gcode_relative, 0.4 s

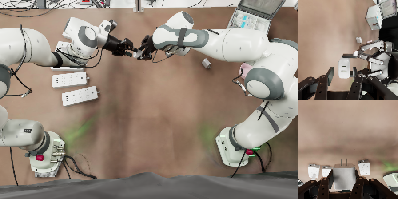R 442 -4 245, -1 62 -79, -100 -1 0, 49. L 440 32 265, 1 -77 -63, 1 -63 77, 48. Camera -169 -28 1210, 34 -2 -94, -3 -100 1

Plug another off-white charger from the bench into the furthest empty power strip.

T1 G91 G1 X0.0 Y0.0 Z0.0 A0.0 B0.0 C0.0 S8.7
T2 G91 G1 X-0.1 Y-12.3 Z-8.7 A0.0 B0.0 C0.0 S48.1
